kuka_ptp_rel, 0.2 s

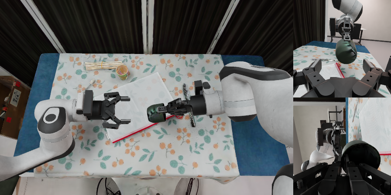R joints 6 17 -8 -137 80 97 -106, 435 -24 174, -8 97 -23, -3 -23 -97, 6. L joints 93 78 -70 -144 -9 142 68, 440 106 153, 6 -99 -11, -99 -7 8, 85. Camera 200 31 873, 38 1 -93, 2 -100 0

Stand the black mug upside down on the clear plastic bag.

R: PTP_REL {A1 -0.70, A2 2.49, A3 1.39, A4 1.33, A5 2.05, A6 -3.08, A7 -1.14}
R: GRIP(0.0)
L: PTP_REL {A1 -0.23, A2 0.17, A3 0.23, A4 0.54, A5 -0.44, A6 -1.42, A7 1.04}
L: GRIP(85.0)
